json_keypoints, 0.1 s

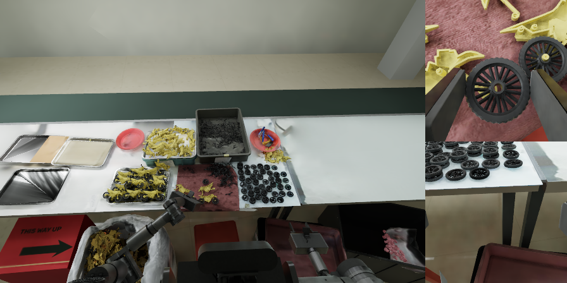R 368 -422 77, 93 -1 -37, -3 -100 -3, 80. L 559 127 42, 50 -32 -80, -54 -84 0, 39. Camera -98 61 1214, 69 -4 -72, -5 -100 1
{"right": {"points": [256.8, -421.0, 121.2, 369.6, -372.5, 78.4, 367.1, -472.2, 75.2]}, "left": {"points": [498.8, 165.6, 138.6, 543.3, 102.1, 42.4, 574.8, 151.8, 42.2]}}

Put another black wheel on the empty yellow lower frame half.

{"right": {"points": [256.8, -421.1, 121.0, 369.6, -372.5, 78.4, 367.1, -472.2, 75.1]}, "left": {"points": [500.1, 168.2, 137.8, 545.7, 106.6, 41.6, 574.9, 152.3, 41.5]}}
